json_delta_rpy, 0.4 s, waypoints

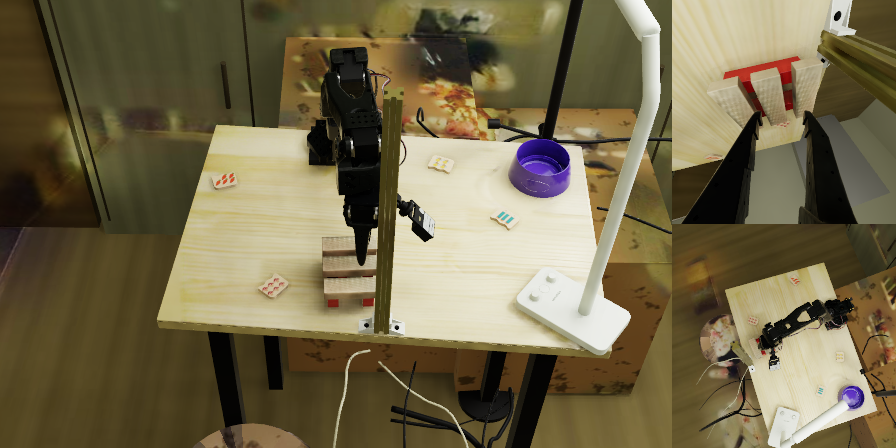R 253 36 79, 16 2 -99, 98 -13 15, 33. Camera 1051 28 991, -67 -2 -74, -3 100 -1

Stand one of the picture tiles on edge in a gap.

{"arm": {"position": {"x": -50.2, "y": 143.9, "z": 1.1}, "rotation": {"roll": 7.1, "pitch": 3.4, "yaw": -15.0}, "grip": 0.34}}
